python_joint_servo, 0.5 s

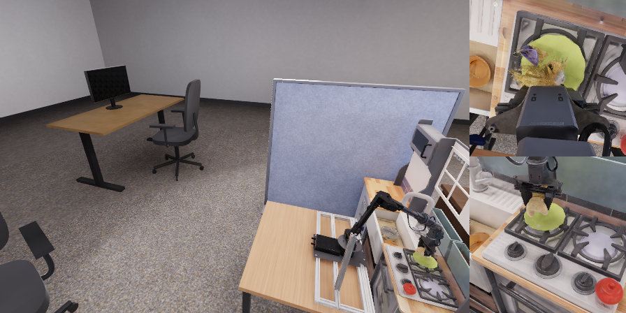R joints 10 15 12 1 63 -6, 331 64 80, 2 1 -100, 27 -96 -1, 36. Camera -249 -997 997, -31 84 -46, 94 34 0
arm.servo_j([0.171, 0.259, 0.201, 0.019, 1.091, -0.099])
arm.gripper.move(0.036)

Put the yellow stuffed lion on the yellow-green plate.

arm.servo_j([0.158, 0.314, 0.215, 0.016, 1.028, -0.114])
arm.gripper.move(0.000)
